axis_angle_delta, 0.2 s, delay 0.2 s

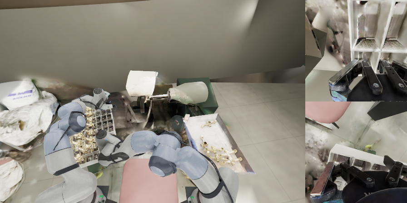R 281 320 555, -7 10 -99, -61 78 12, 88. L 788 457 533, 23 10 -97, -36 93 1, 24. Camera -77 -28 1672, 64 0 -77, 1 -100 1

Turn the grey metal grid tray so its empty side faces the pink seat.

right rotation: 0.59 -0.12 0.80 0.1
left position: 0.0 0.0 0.0; rotation: -0.94 0.10 -0.33 0.5; gripper: 2.3
